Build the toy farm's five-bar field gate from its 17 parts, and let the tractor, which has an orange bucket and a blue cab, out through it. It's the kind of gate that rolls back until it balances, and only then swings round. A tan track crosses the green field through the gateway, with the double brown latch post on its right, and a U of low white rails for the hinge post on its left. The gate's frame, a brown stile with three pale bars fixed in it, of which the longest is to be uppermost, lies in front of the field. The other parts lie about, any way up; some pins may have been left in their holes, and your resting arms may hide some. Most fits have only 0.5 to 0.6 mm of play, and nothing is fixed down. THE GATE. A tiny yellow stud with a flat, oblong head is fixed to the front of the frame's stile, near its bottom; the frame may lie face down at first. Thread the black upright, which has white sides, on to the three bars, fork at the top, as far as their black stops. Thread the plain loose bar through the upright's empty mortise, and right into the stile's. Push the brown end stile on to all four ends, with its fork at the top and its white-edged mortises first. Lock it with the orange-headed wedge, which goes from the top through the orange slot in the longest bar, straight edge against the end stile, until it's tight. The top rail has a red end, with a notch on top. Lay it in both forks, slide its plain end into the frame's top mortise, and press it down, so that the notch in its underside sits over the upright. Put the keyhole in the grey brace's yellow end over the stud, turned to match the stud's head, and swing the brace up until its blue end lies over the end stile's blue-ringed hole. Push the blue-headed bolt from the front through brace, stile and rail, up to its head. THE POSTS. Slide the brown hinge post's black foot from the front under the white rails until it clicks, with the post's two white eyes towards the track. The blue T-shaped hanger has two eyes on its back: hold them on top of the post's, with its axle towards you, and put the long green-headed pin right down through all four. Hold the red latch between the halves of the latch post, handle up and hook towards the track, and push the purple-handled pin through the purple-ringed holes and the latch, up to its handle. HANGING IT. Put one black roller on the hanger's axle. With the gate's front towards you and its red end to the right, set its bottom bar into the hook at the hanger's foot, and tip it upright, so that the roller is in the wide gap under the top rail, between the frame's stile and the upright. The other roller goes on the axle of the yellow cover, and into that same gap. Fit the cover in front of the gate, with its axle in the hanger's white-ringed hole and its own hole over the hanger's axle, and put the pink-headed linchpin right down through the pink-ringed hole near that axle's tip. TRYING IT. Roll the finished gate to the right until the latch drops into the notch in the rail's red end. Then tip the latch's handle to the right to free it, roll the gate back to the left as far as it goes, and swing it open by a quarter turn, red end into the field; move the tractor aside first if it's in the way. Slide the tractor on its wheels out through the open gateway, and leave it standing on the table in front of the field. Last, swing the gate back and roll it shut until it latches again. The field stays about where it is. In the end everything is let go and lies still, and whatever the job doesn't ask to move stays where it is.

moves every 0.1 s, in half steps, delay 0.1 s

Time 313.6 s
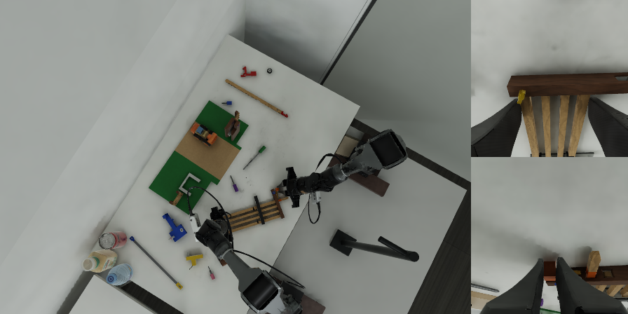C581 R539861275451587495515503401011 L490862241522597509469499595065

R499500482493492500491 L523502503500514496490
R498500485493492500491 L524502505500514496490
R497500488493492500491 L524502505500514496490
R499500491494494501491 L524502505500514496490
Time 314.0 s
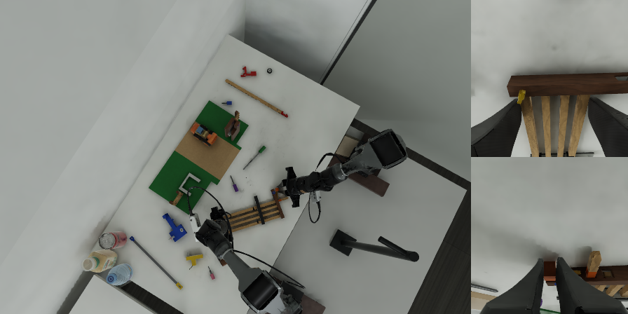C581 R539861275451587494517502401011 L490862241522597509469499595065

R499500494494496501491 L524502505500514496490
R498500497496496500491 L524502505500514496490
R500500496 L524502505500514496490
R500500496 L524502505500514496490
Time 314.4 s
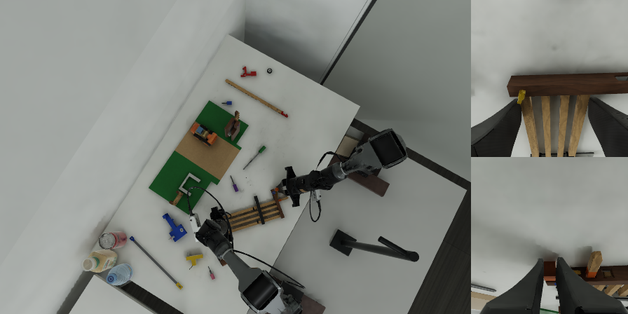C581 R539861275451587492519502402011 L490862241522597509469499595065

R500500496 L524502505500514496490
R500500496 L524502505500514496490
R500500496 L524502505500514496490
R500500496 L524502505500514496490
R500500496 L524502505500514496490
R500500496 L524502505500514496490
R500500496 L524502505500514496490
R500500496 L524502505500514496490
R500500496 L524502505500514496490
R500500496 L524502505500514496490
R500500496 L524502505500514496490
R497500499496500500491 L524502505500514496490
R492498502494500501491 L524502505500514496490
